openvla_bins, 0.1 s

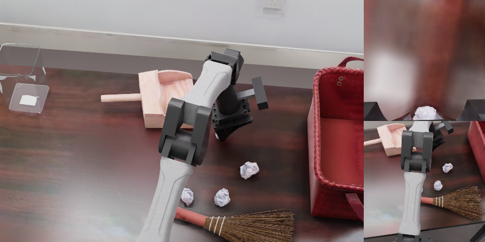R 104 30 1549, 28 63 72, 8 74 -67, 39. Camera 1196, 0 -66 -75

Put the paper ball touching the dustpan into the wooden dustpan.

128 128 128 129 128 128 120
